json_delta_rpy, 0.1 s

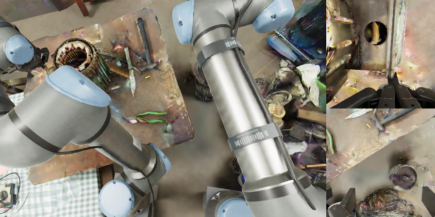R 549 -28 362, 7 25 -97, 99 -12 4, 87. L 461 616 152, 0 0 -100, -64 77 0, 0. Camera 81 -15 975, 29 12 -95, 14 -99 -8

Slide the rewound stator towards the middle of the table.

{"left": {"position": {"x": -2.8, "y": -0.4, "z": 0.1}, "rotation": {"roll": -0.1, "pitch": 0.0, "yaw": 1.0}}}
